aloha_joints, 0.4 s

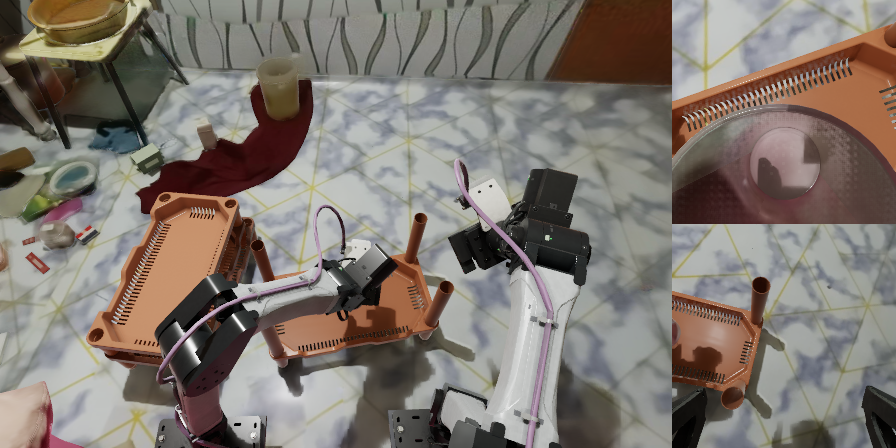R joints -21 66 80 -68 -17 -41, 272 -286 453, 63 6 -78, 35 -91 21, 90. L joints -54 105 67 -28 -23 -38, 296 -63 227, 53 -6 -84, -18 -98 -4, 73. Camera -112 -31 1061, 56 0 -83, -3 -100 -2
[-0.937, 1.838, 1.175, -0.496, -0.404, -0.667, 0.82, -0.373, 1.146, 1.388, -1.183, -0.288, -0.718, 1.00]

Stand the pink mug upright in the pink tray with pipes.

[-0.936, 1.985, 1.063, -0.210, -0.401, -0.667, 0.68, -0.440, 1.122, 1.340, -1.112, -0.444, -0.981, 1.00]
